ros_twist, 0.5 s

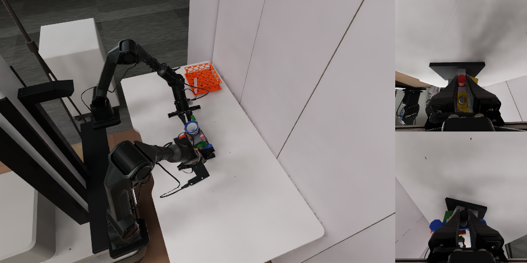R 335 -126 80, 32 32 -89, -94 -2 -34, 16. L 362 103 56, 1 -64 -77, 100 3 0, 14. Camera 134 -627 959, 22 58 -78, 93 -36 0

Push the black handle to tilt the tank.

right_twist: {linear: {x: -0.012, y: -0.001, z: 0.009}, angular: {x: 0.00, y: 0.00, z: 0.00}}
right_gripper: {position: 0.000}
left_twist: {linear: {x: 0.000, y: 0.000, z: 0.000}, angular: {x: 0.00, y: 0.00, z: 0.00}}
left_gripper: {position: 0.000}
